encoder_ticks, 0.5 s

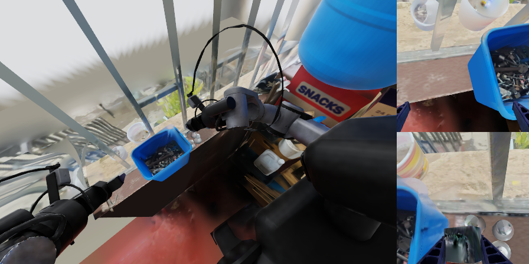R joints -82 -20 37 -94 -42 93 -30, 493 90 183, 59 33 -74, 24 -94 -22, 33. L joints -9 77 42 -95 94 95 83, 391 448 244, 59 -28 -76, -7 -95 29, 103. Camera 157 239 733, 44 -26 -86, -51 -86 -1
1120,1823,2468,981,1570,3103,1712,33,1950,2926,2524,963,3116,3125,2995,103

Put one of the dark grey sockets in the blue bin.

1055,1858,2495,1048,1522,3036,1713,0,1950,2926,2524,963,3116,3125,2995,103
